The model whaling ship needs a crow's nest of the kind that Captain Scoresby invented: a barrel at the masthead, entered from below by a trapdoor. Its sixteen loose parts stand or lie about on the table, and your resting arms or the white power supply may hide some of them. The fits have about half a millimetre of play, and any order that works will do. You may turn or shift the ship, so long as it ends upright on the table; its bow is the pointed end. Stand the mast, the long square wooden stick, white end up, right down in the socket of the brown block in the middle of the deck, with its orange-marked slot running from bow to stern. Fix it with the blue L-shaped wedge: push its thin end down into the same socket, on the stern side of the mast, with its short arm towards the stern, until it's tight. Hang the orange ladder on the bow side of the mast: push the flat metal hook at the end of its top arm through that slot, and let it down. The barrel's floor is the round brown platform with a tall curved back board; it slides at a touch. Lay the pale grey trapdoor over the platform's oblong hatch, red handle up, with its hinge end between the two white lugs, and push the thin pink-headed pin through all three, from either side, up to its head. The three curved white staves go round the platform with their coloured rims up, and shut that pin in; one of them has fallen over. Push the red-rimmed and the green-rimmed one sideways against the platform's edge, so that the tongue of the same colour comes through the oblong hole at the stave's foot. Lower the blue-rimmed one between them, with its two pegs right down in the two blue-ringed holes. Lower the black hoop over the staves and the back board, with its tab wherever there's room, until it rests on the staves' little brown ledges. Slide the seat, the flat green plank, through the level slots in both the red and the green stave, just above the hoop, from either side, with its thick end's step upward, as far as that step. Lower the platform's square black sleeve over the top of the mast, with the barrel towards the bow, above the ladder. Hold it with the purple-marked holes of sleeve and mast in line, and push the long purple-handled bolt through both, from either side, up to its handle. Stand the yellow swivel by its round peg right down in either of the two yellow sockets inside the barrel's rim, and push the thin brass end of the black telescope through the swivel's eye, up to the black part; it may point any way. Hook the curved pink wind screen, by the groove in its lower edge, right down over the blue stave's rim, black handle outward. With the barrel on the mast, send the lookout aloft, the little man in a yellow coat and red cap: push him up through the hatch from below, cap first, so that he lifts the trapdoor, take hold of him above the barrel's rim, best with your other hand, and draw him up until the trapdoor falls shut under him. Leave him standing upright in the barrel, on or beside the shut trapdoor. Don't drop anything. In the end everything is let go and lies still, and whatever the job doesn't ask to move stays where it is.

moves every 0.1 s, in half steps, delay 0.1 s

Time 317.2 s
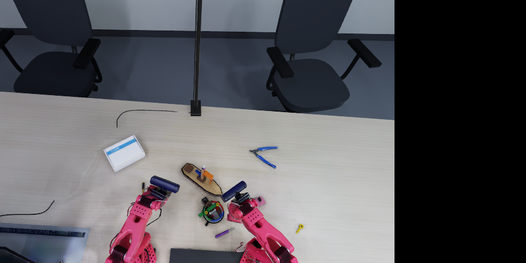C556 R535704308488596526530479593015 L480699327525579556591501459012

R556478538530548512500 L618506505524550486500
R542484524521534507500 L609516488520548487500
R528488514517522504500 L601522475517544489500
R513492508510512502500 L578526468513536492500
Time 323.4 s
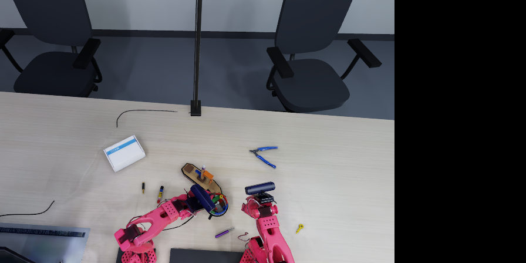C556 R544700314492589545555466576015 L515691324562561550561502421004

L510438541499488496498
L509440545501488494497
L505440544503488493497
L500444540501488496498
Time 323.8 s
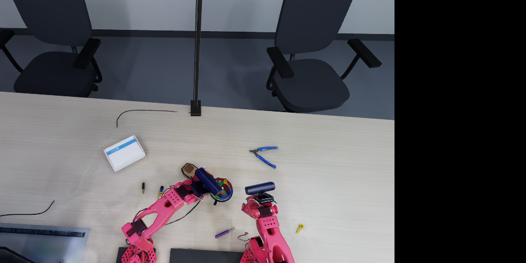C556 R544700314492589545555466576015 L517680333557562554568501427004

L491458536501486494497
L486472528501488494498
L487484522500490498498
L494486513501494496498
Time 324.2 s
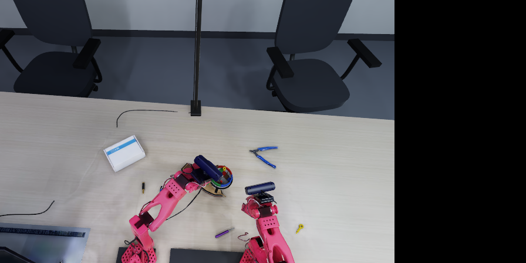C556 R544700314492589545555466576015 L515676338554562557573500431004

L494490511501494496497
L490494512500494498497
L488492514500492498498
L492492511501494496497
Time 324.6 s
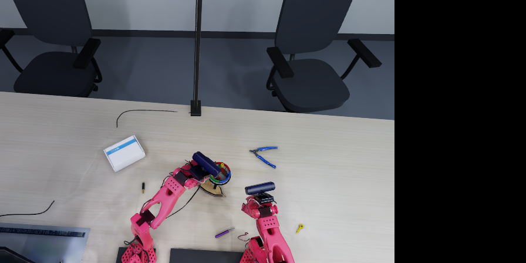C556 R544700314492589545555466576015 L513675340552562559575500434004

L490494512501494496498
L487496510501492496497
L491496507501494496497
L496494503
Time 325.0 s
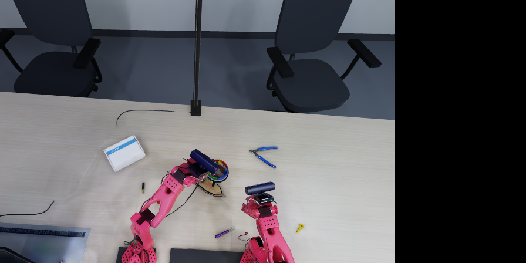C556 R544700314492589545555466576015 L511676342550562560577500437004

L498492500
L498492500
L498490500
L498492500
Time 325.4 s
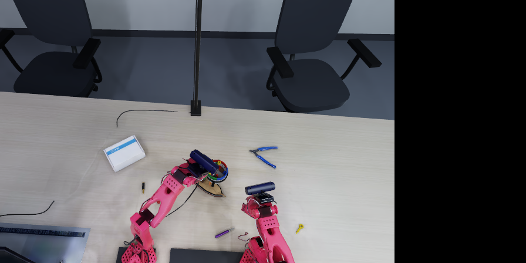C556 R544700314492589545555466576015 L511676342550562561577499437004

L498494502
hold
hold
hold
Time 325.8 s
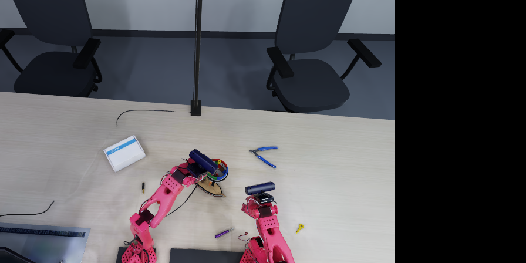C556 R544700314492589545555466576015 L511675342551561561578499437004

hold
L498500500
L500502500
L498504500
L498506500
L498504500
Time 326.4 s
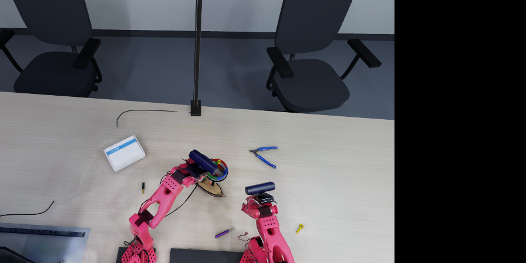C556 R544700314492589545555466576015 L511676342550561562578499437004

hold
hold
hold
L503502495
L507502493498504502498
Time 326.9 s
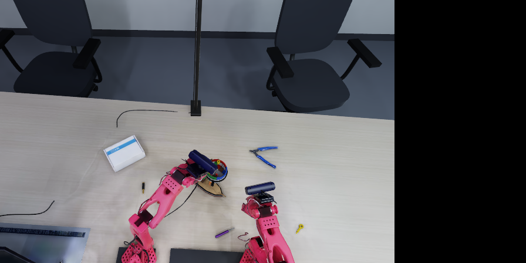C556 R544700314492589545555466576015 L511676342550560562578499438004

L507506495
L504510497
L504514497
L504514497
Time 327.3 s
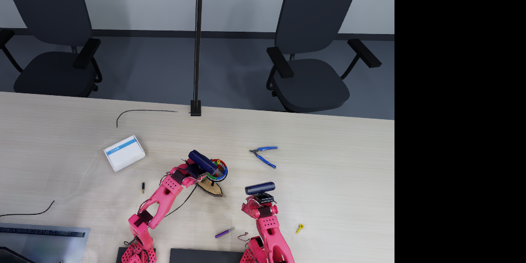C556 R544700314492589545555466576015 L511678342550562561578499438004

L502512498
L502512498
L502512498
L502512498
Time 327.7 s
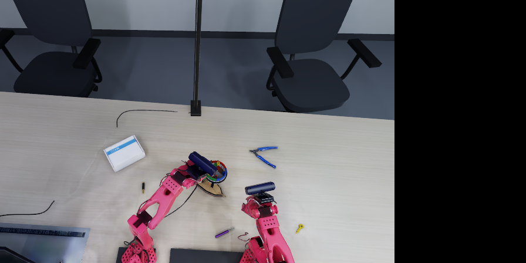C556 R544700314492589545555466576015 L511679342550560562578499437004

L502514498
L502516498
L502516498
L502510498
